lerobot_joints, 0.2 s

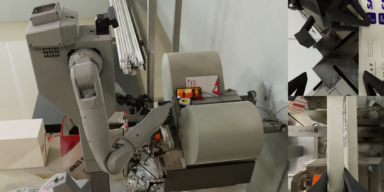R joints -8 -26 37 110 37 -41 77, 413 -2 108, 2 46 -89, 100 -1 2, 21. L joints -28 45 -29 -117 -66 6 -23, 360 107 162, 81 -59 3, 1 -4 -100, 80. Camera 68 -1468 1340, 13 82 -56, 99 -15 0
{"right_j1.pos": -8.5, "right_j2.pos": -25.9, "right_j3.pos": 37.1, "right_j4.pos": 109.7, "right_j5.pos": 36.7, "right_j6.pos": -40.7, "right_j7.pos": 77.4, "right_grip.pos": 23, "left_j1.pos": -27.5, "left_j2.pos": 45.3, "left_j3.pos": -29.1, "left_j4.pos": -116.5, "left_j5.pos": -66.0, "left_j6.pos": 6.0, "left_j7.pos": -23.0, "left_grip.pos": 89}

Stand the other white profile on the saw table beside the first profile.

{"right_j1.pos": -5.4, "right_j2.pos": -24.4, "right_j3.pos": 35.5, "right_j4.pos": 108.6, "right_j5.pos": 38.3, "right_j6.pos": -37.4, "right_j7.pos": 75.4, "right_grip.pos": 0, "left_j1.pos": -30.1, "left_j2.pos": 48.5, "left_j3.pos": -27.2, "left_j4.pos": -119.0, "left_j5.pos": -65.2, "left_j6.pos": 7.1, "left_j7.pos": -21.8, "left_grip.pos": 89}
